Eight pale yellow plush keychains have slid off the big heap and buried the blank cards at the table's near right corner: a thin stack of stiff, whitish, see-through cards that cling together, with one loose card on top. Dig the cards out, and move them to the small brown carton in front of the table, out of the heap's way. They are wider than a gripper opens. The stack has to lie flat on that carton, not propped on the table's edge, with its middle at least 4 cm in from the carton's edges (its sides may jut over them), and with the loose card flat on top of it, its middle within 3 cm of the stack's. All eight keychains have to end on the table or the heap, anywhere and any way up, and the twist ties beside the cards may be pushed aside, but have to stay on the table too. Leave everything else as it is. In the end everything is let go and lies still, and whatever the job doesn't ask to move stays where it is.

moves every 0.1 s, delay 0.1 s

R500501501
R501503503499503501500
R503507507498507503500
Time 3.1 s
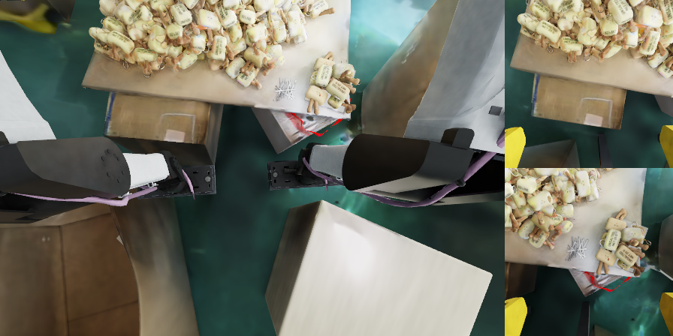C581 R552578337499589545600499504094 L436579333495589545600501509094

R506513513497511505500
R508518518496516507500
R511524522495521509500
R513528524494525510500
R515531525493529511500
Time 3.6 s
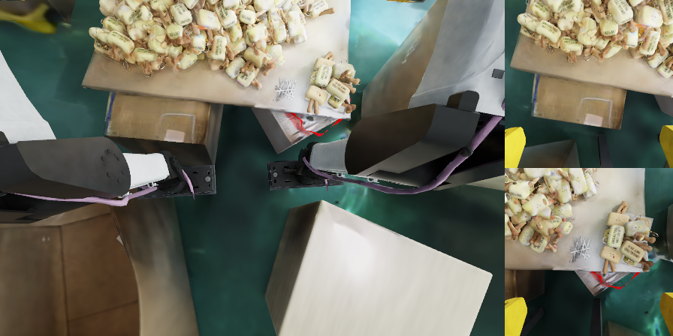C581 R553583342498592540599506490094 L436579333495589545600501509094

R516535526493532511500
R517538526493535511500
R518542526493538511500
R519545525493540511500
R519548523492542510500
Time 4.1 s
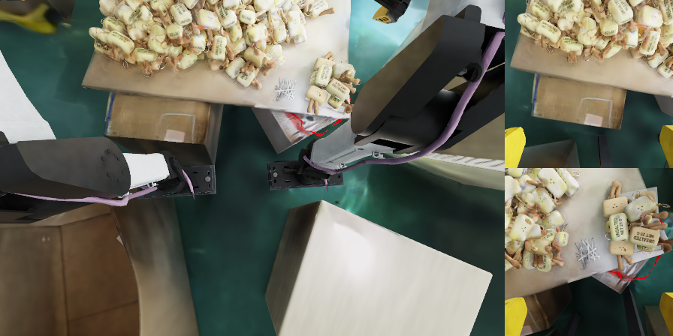C581 R558598352498596529587516453094 L436579333495589545600501509094

R520550521492543509500
R519552518492544508500
R520553515492544508500
R519553511491543507500
R519552509491543505500
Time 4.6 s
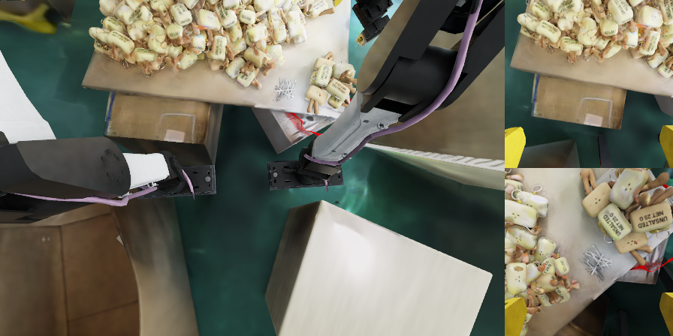C581 R564619359498598518551516416094 L436579333495589545600501509094

R517552505491541504500
R515550501491539503500
R514548498492537502500
R514544496492535501500
R512541494492532500500
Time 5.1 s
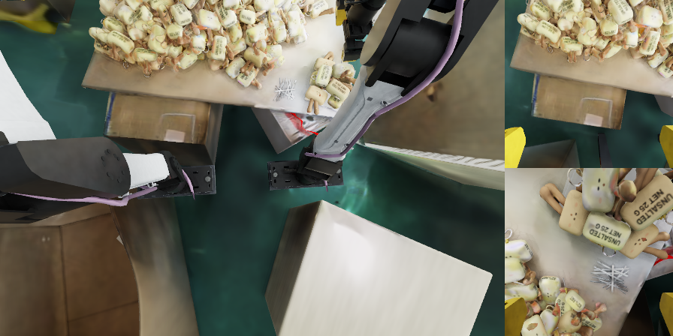C581 R569638362497600508508508401094 L436579333495589545600501509094

R511536493492528500500
R509531491493523500500
R508524491494519499500
R506518490494514499500
R505512491495509499500
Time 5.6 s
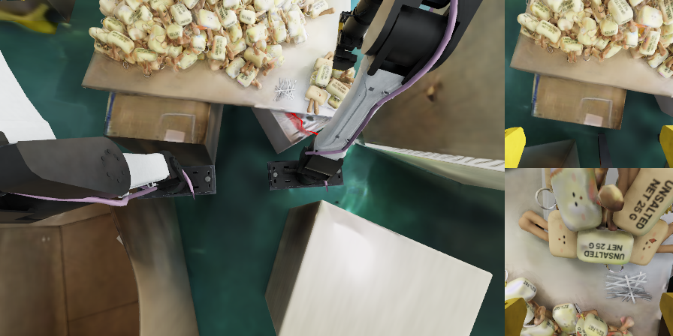C581 R572648362497600504480503402094 L436579333495589545600501509094

R504509491495506499500
R503508490495504499500
R503508489495503499500
R503508489494502499500
R502507490495502499500
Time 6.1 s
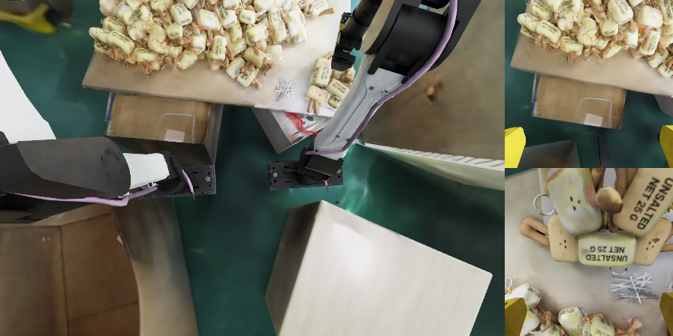C581 R572650362498600504475503403094 L436579333495589545600501509094

R501505492496501500500
R500501495
R500500497
R499500498
hold
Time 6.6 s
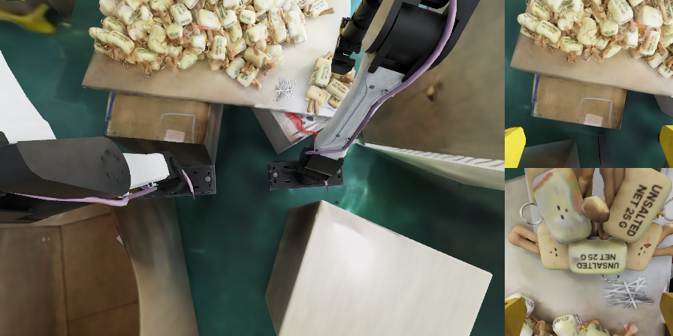C581 R573651360499600500474499404094 L436579333495589545600501509094

hold
hold
R496513500
R492527499
R490540499
R491544501
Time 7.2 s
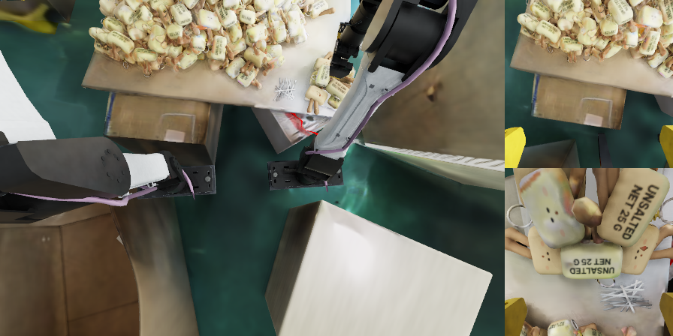C581 R572656357498600497473497404094 L436579333495589545600501509094

R493543508504500499500
R496541512506500498500
R499532514506500498500
R500523513506499498500
R500513510504499499500
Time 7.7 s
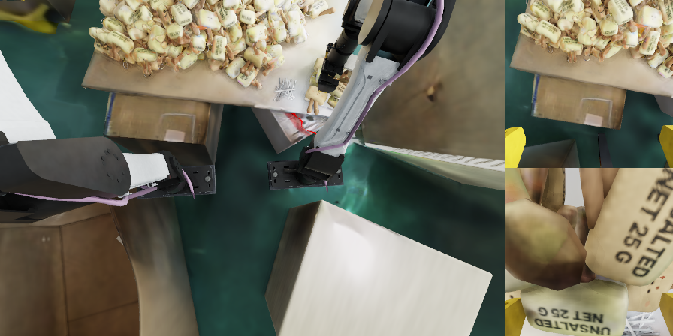C581 R570672356498600496473496404094 L436579333495589545600501509094

R499508507503499499500
R498504506
R498501506
R498501505
R498500505
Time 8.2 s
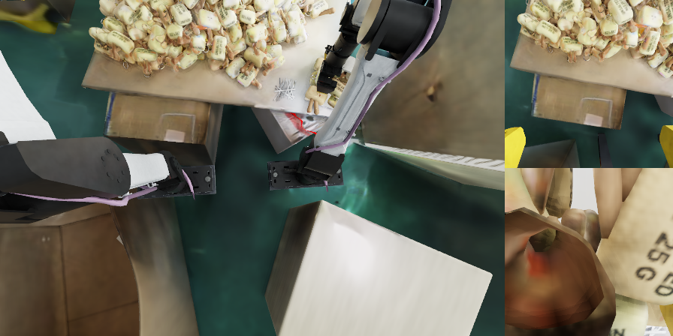C581 R570675357498600498473498404094 L436579333495589545600501509094

R498500504
R498500503
R499500502501500500466
R499500501500500500466
R500500501500500500482
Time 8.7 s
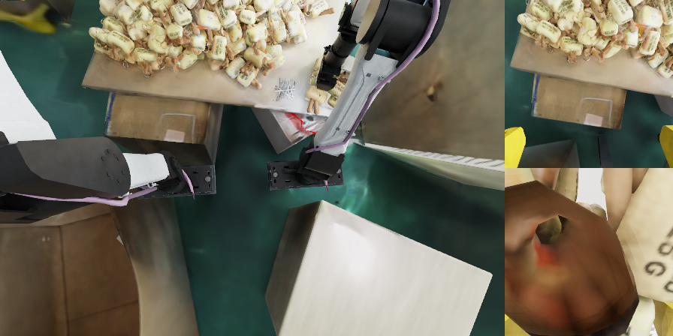C581 R570675358498600499473499404071 L436579333495589545600501509094

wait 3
R500487500500500500507
R500475500
R500463501
R501451503
R502456507503500499500
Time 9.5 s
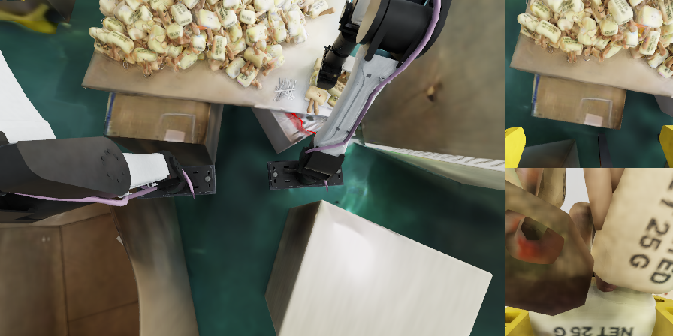C581 R569673357498600496473496404064 L436579333495589545600501509094

R502467506503500499500
R501481502
R500487500
R501487502
R501487504
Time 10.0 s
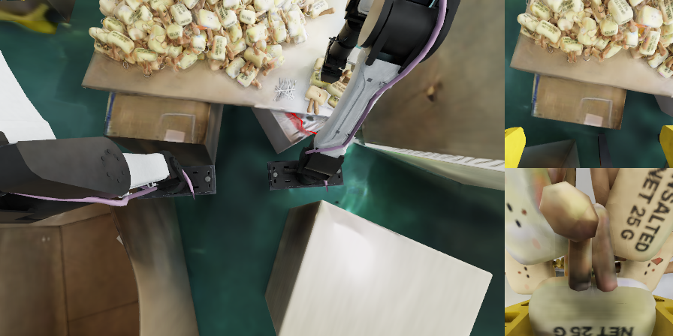C581 R569666357498600497473496404064 L436579333495589545600501509094

R501487505503500499500
R502489506503500499500
R501493505
R501498503
hold
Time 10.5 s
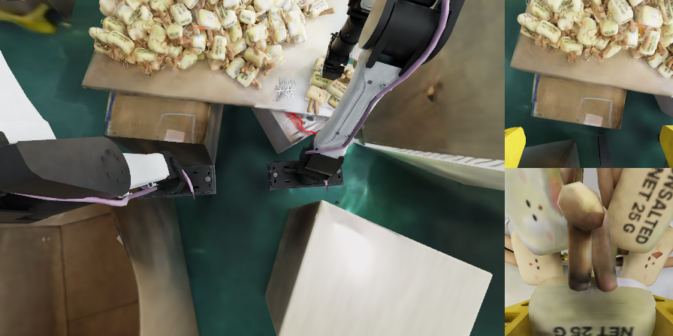C581 R570663359499600499473499404064 L436579333495589545600501509094

hold
R503501510501492498500
R507501521502484495500
R511502531502477493500
R512508532501473493500
R511516527498472493500
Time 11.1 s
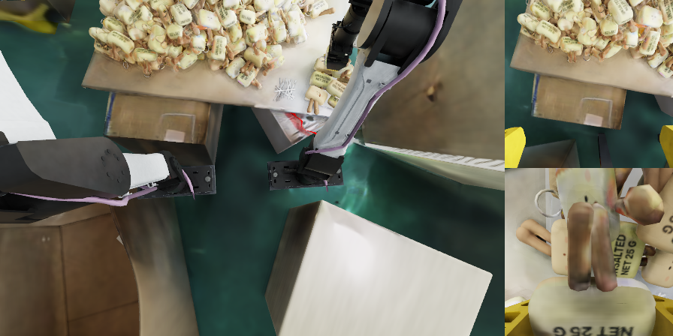C581 R572659367504600506485506401063 L436579333495589545600501509094

R511518523497471493500
R511516525497470492500
R511514527498470492500
R512514529499470492500
R512515529499469492500
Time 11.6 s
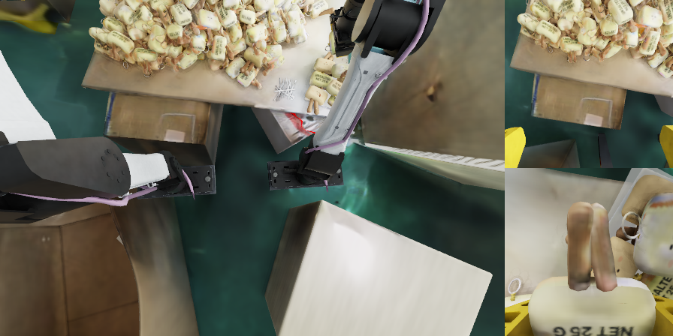C581 R577659380511599511518508402063 L436579333495589545600501509094

R512516529499469491500
R512517529499469491500
R512517531499469491500
R512516534500469491500
R512516535501469491500
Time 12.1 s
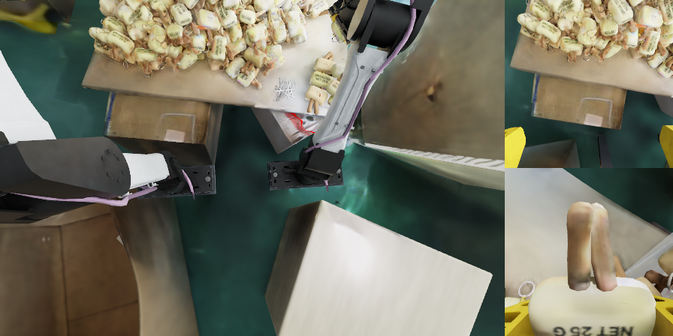C581 R581659391517597517550507414063 L436579333495589545600501509094

R512516534501470491500
R512517534501470491500
R513518534501470491500
R512522532501469491500
R511526531501469492500
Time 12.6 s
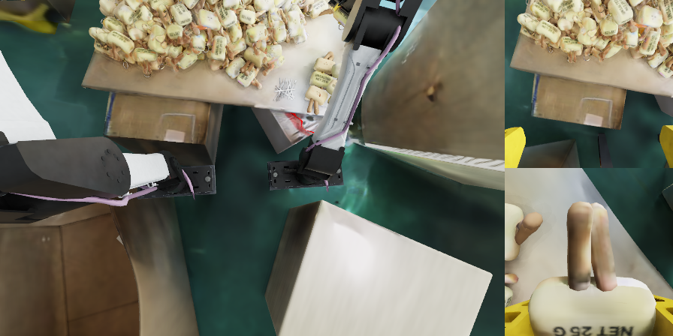C581 R585659405520594527577502436063 L436579333495589545600501509094

R510531529501469492500
R510535528502469493500
R510540525502469493500
R510542525503469493500
R509543526504469493500
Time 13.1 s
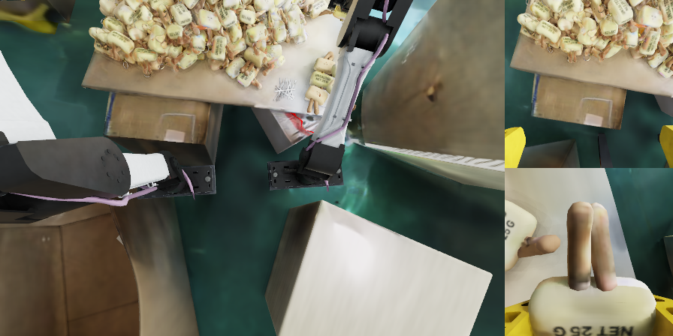C581 R588666414519592534594493466063 L436579333495589545600501509094

R508543527505469493500
R505538521504477496500
R503533514504484498500
R501526507503490500500
R501521506503494501500
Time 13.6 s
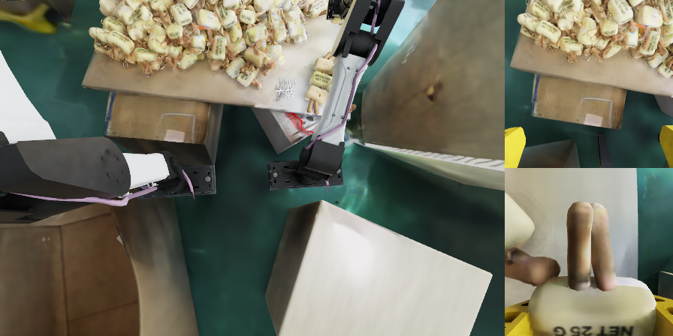C581 R591676420516590540599486491063 L436579333495589545600501509094

R501520504503496502500
R501521503502496502500
R501521502502497502531
R501521502501497502531
R501522501501497502517
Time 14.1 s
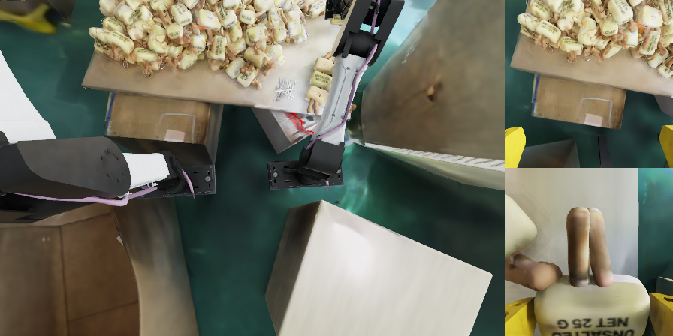C581 R591676421516590542599486493085 L436579333495589545600501509094

R501520500501497502500
R500513500
R500504501
R497488495
R494476487
